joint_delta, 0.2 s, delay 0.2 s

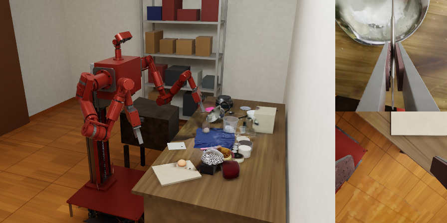R joints 157 -49 -105 -113 79 141 10, 323 -410 183, 23 4 -97, 60 -79 11, 94. L joints -114 -96 107 -117 11 119 -22, 479 391 88, 41 8 -91, 20 -98 0, 5. Camera 946 -1677 843, -32 88 -34, 94 34 0

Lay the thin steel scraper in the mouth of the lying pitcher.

R500500500500500500500499 L505500476494519510494495
